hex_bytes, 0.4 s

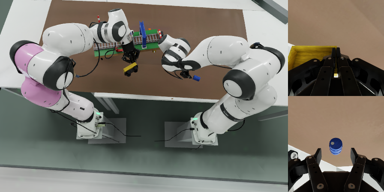R 336 992 472, 65 71 -28, 39 0 92, 61. L -53 948 519, 26 87 -43, 81 4 58, 5. Camera 1042, 1 95 30, 100 -1 0

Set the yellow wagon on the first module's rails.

8008008008008008004B98457DB62B925B517A9FFA
